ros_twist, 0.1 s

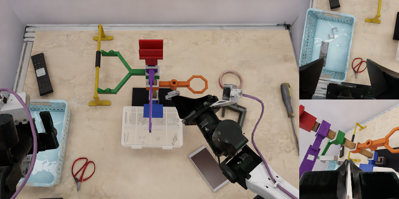R 310 -69 265, 90 44 -4, 26 -61 -75, 3. L 213 324 257, 74 10 -67, 13 -99 -1, 88. Camera -7 1 983, 40 2 -92, 0 -100 -2

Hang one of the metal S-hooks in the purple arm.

right_twist: {linear: {x: 0.003, y: 0.073, z: -0.028}, angular: {x: 0.05, y: -0.04, z: 0.02}}
right_gripper: {position: 0.000}
left_twist: {linear: {x: 0.000, y: 0.000, z: 0.000}, angular: {x: 0.00, y: 0.00, z: 0.00}}
left_gripper: {position: 0.088}
